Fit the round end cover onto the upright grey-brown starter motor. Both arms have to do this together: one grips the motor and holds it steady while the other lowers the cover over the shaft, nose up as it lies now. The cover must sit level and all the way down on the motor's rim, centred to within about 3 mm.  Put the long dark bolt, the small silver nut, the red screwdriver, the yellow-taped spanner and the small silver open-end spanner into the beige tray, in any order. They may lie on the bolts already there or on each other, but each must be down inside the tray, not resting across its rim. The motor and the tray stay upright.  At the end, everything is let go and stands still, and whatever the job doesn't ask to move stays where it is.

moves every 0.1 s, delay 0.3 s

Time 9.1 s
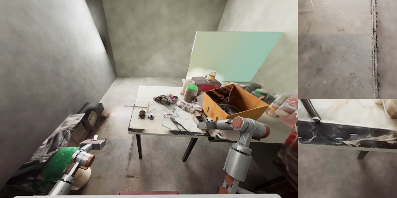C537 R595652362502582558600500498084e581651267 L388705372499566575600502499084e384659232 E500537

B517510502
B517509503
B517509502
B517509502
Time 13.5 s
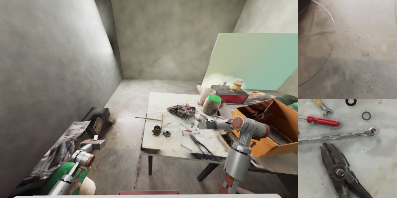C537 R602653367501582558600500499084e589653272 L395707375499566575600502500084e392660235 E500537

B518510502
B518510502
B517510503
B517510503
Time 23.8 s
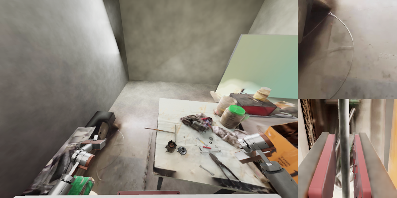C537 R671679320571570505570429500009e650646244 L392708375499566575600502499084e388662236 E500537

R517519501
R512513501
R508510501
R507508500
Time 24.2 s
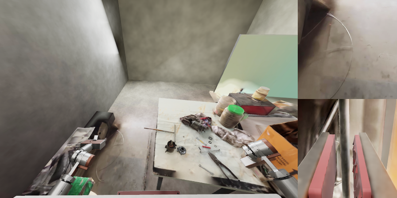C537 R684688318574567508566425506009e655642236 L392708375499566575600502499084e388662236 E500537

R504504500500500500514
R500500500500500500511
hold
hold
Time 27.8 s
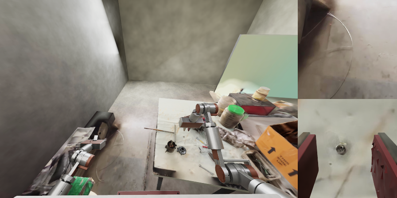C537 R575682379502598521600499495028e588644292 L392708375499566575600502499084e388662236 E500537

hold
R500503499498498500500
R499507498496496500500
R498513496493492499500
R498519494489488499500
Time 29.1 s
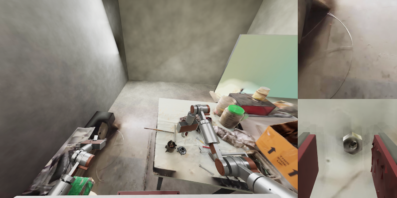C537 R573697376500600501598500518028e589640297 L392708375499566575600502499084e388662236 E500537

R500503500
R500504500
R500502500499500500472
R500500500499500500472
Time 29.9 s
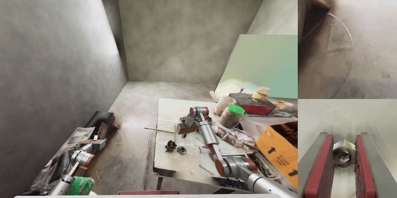C537 R573702375500600500598500518010e589641297 L392708375499566575600502499084e388662236 E500537

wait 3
R500493500
R500487500
R501471500
R502458499
R521463491501500499490
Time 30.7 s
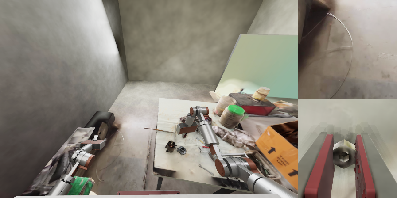C537 R573701375500600500598500519010e589641297 L392708375499566575600502499084e388662236 E500537

R540472482501500497490
R551486477500501495491
R555496475500502495490
R556498474501502494490
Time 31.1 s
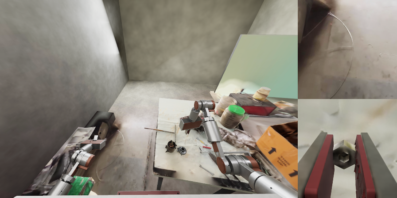C537 R578684373501600501598498519010e593640298 L391708375499566575600502500084e388662236 E500537

R557499473501501492490
R557499473501501491490
R557498474501502491491
R557499474501502490490
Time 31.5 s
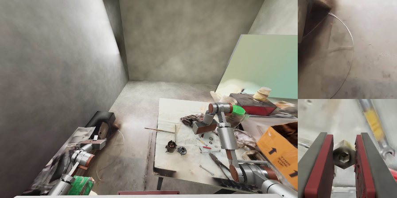C537 R602682362510599502598489517010e607645290 L392708375499566575600502499084e388662236 E500537

R557498474502502489490
R557498473502502489490
R557498473501502488490
R557498473501502487491e527502467
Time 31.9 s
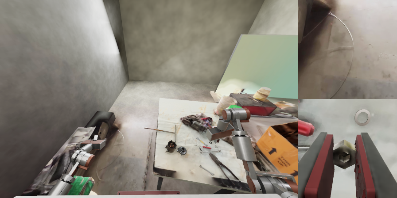C537 R626681351524597504596475515010e621648279 L392708375499566575600502499084e388662236 E500537

R557497474502502487490e526501465
R554498474502502488490
R554498474501502487490
R546504480501501489490
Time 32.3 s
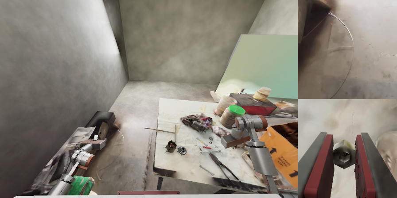C537 R651680340542591505590458511010e634649266 L392708375499566575600502499084e388662236 E500537

R537510486501501492490
R527518492500501496490
R520525498
R514522500
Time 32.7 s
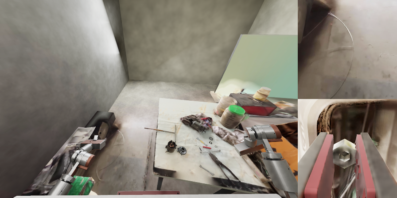C537 R672681331557582506582443509010e644648252 L392708375499566575600502499084e388662236 E500537

R510517500
R507512501
R505508501
R502504500501500500514
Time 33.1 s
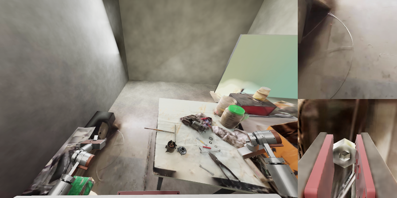C537 R680689330559581506580441508010e646647247 L392708375499566575600502499084e388662236 E500537

R500501500500500500509
hold
hold
hold
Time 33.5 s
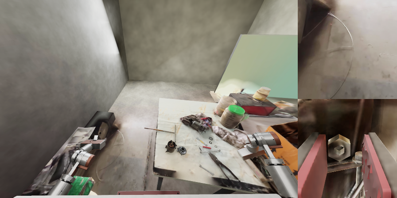C537 R682692330559581506580441508018e646648246 L392708375499566575600502499084e388662236 E500537

hold
R497494499
R493488499
R484475500
R477463500
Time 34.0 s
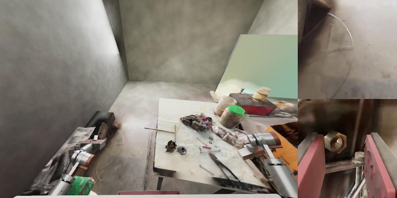C537 R682692330559581506580441508020e646647246 L392708375499566575600502499084e388662236 E500537

R464470512501499501500
R452480523500498502500
R446486529500495504512
R445489533500493507512
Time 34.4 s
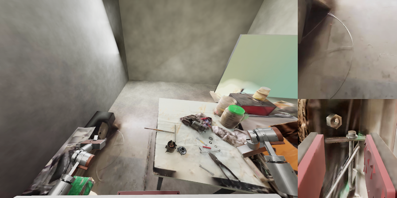C537 R674681330559581506580441507020e645647251 L392708375499566575600502499084e388662236 E500537

R446491532499491510500
R446491533500489512500
R446491533500486514500
R445491532499484516500
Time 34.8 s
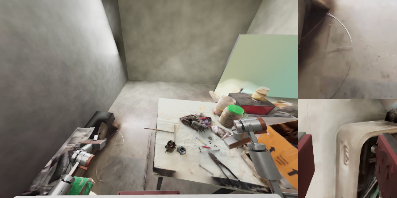C537 R651675342552585510584448515032e635649267 L392708375499566575600502499084e388662236 E500537

R446490531498482519500
R446490531498480522500
R451491528499480522500
R456493524499480521500
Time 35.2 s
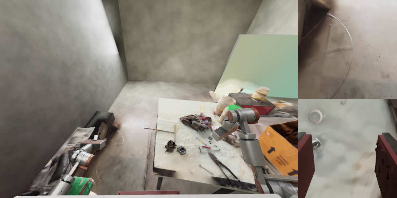C537 R628671356528595517588468536032e626647279 L392708375499566575600502499084e388662236 E500537

R471505516499487514500
R485516509500494507500
R494516503500497503500
R498513500
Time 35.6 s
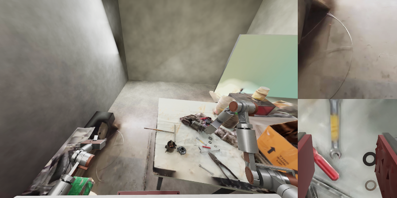C537 R608669366493598517579495561032e620643288 L392708375499566575600502499084e388662236 E500537

R500507500
R500501500
hold
hold
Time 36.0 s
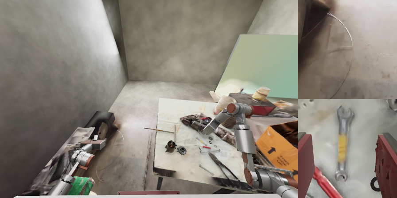C537 R606675368488598517577498564032e619644287 L392708375499566575600502499084e388662236 E500537

R501506499498501499500
R502511498497501498500
R502523496495502496500
R503534493492503494500
R503535493491503494500
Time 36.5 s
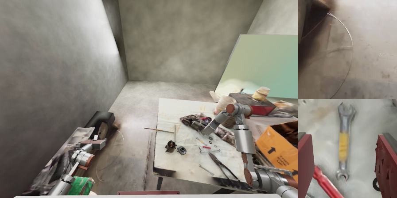C537 R606676368488598516577499564032e619644287 L392708375499566575600502499084e388662236 E500537

R503534494491503494500
R501528496495502496500
R500521498498501498500
R500516499
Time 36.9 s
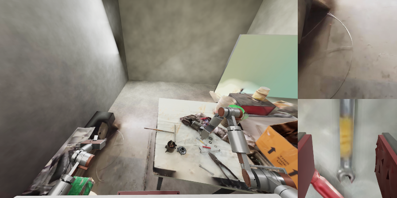C537 R607691365497600504580500561032e617645287 L392708375499566575600502499084e388662236 E500537

R500513500
R500509500
R500505500
R500504500
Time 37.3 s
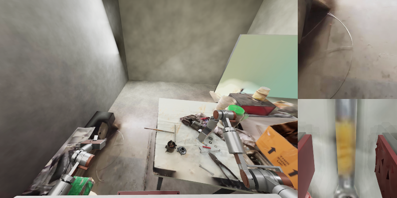C537 R607699365500600501580500559032e615646287 L392708375499566575600502499084e388662236 E500537

R500504500
R499502500500500500468
R499500500500500500468
R500500500500500500482
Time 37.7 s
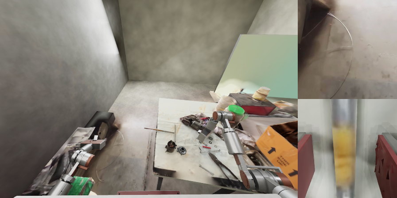C537 R608701365500600501581500559032e615646286 L392708375499566575600502499084e388662236 E500537

R500500500500500500482
R500500500500500500482
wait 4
R500494500
R500487499
R501472499
R501459500
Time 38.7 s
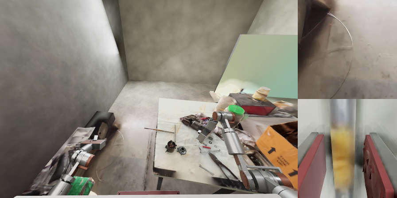C537 R607702364500600500581500559019e615646286 L392708375499566575600502499084e388662236 E500537

R518462489501501498490
R534469476502502496490
R544483468503505493490
R549495465503507491490
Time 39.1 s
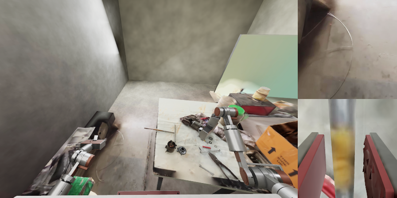C537 R608689363500600501580499560019e617645287 L391708375499566575600502500084e388662236 E500537

R550499463503508489490
R550498463505509487490
R550498462506510485490
R550498462505511484490
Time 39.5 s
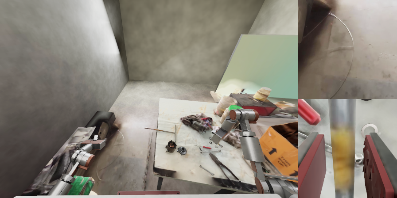C537 R627682350512599505584487553019e628647277 L392708375499566575600502499084e388662236 E500537

R550498463506512483490
R550497463507512482490
R549498462506513481490
R549498464506514481490
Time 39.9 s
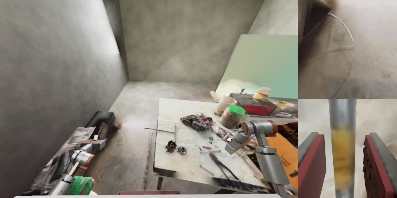C537 R648681334535593509586464536019e638649258 L392708375499566575600502499084e388662236 E500537

R542501471506511483490
R535505477505509486490
R528514487502505492490
R523522496
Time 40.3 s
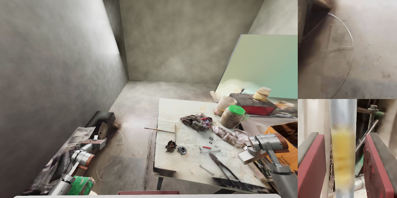C537 R668680321559581509579441516019e645649242 L392708375499566575600502499084e388662236 E500537

R517519500
R513515500
R509511501
R506508501e496502497
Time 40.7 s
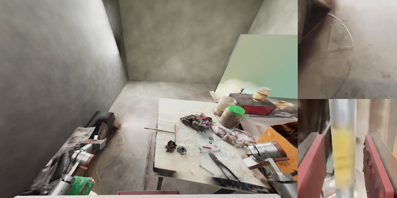C537 R681686315570571507571430507019e647647232 L392708375499566575600502499084e388662236 E500537

R503504500500500501514e496502498
R500501500500500501507
hold
hold
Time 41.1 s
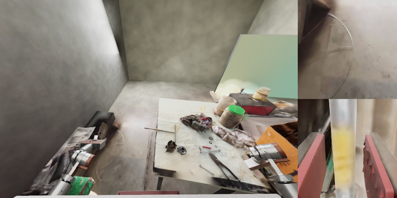C537 R685690315570571507571430507022e647647231 L392708375499566575600502499084e388662236 E500537

hold
hold
R496495500
R492490499
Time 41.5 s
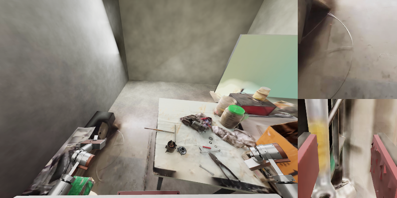C537 R686690315570572507571430507027e647647231 L392708375499566575600502499084e388662236 E500537

R482478498
R473468498
R459474500500499500500
R447482501500498501500
R441488502500495505500
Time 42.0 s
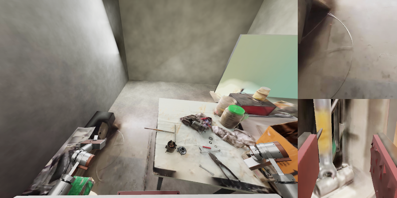C537 R680683314569572507571430507027e645648232 L392708375499566575600502499084e388662236 E500537

R440491503499493507500
R440493503494493508506
R439493503490493510506
R439492503489490514500
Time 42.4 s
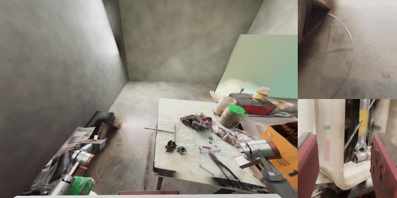C537 R660676314567574509573433510027e639652239 L392708375499566575600502499084e388662236 E500537

R439492503488488517500
R440493503489484521500
R441492504490480526500
R445493502494478527500
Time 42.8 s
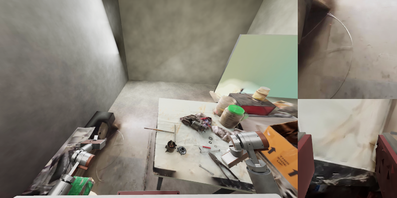C537 R630673315550587505581451532032e627655255 L392708375499566575600502499084e388662236 E500537

R449494502498477527500
R456495501502478525500
R462496501505481522500
R475508501506488513500
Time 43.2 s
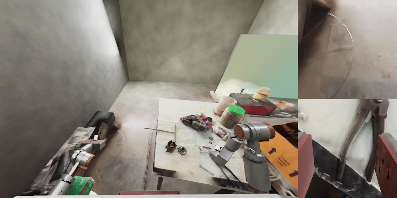C537 R606670316512599504577488562032e617656263 L392708375499566575600502499084e388662236 E500537

R487518501506495505500e506506469
R494517499504499502500e510504474
R499513498
R501506499
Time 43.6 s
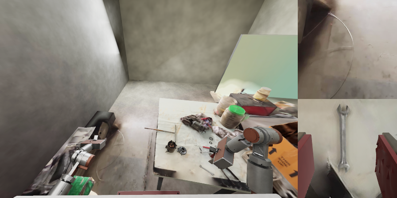C537 R592671317485598511561501579032e611658258 L392708375499566575600502499084e388662236 E500537

hold
hold
hold
R501506499500500498500
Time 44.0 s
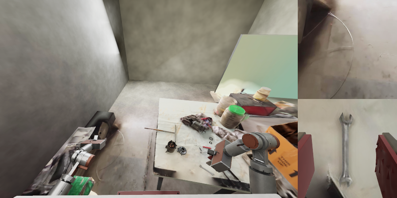C537 R591675317484598513561499579032e613659251 L392708375499566575600502499084e388662236 E500537

R503511498498500497500
R506523495495500495500
R508533493494500492500
R509534492494500491500
R509533492494501491500
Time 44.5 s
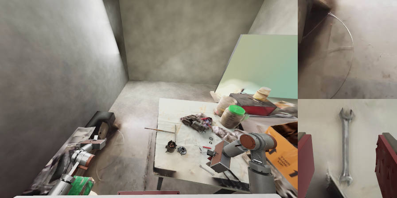C537 R591679316487599511561499579032e614659250 L392708375499566575600502499084e388662236 E500537

R505528495496501495500
R502522498498500498500e506500492
R501517498e506499493
R501513499
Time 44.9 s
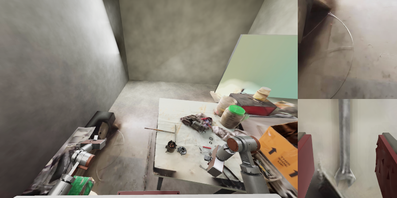C537 R595693313499600503561499579032e615659245 L392708375499566575600502499084e388662236 E500537

R500508500
R500505500
R500504500
R500504500
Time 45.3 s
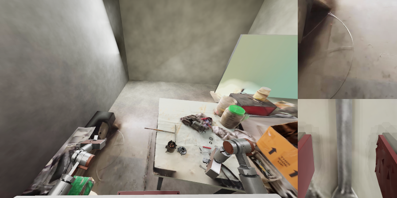C537 R595700313500600501561499579032e616659242 L392708375499566575600502499084e388662236 E500537

R500502500500500500468
R500500500500500500468
R500500500500500500484
R500500500500500500484
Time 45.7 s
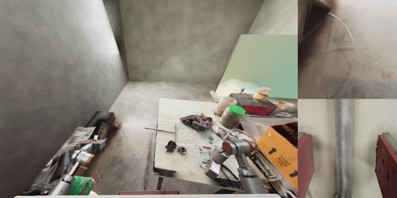C537 R595702313500600501561499579024e616660242 L392708375499566575600502499084e388662236 E500537

R500500500500500500484
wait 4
R500494500
R500487499
R501473500
R502460501
R521462501502502498490
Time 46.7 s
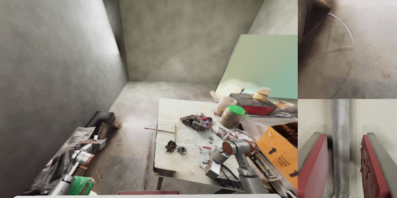C537 R595701312500600501561499579017e617659242 L392708375499566575600502499084e388662236 E500537

R539468501503504496490
R552481501504508493490
R559493502505511491490
R560497500506513489490
